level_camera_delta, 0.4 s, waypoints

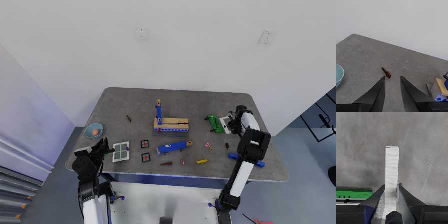R 459 831 514, 13 98 14, 21 11 -97, 13. L -321 653 344, -1 18 98, 96 -28 6, 19. Camera 890, 1 77 64, 100 -1 0

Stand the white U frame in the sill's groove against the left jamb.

R403454513536466463487 L500500500500500500501
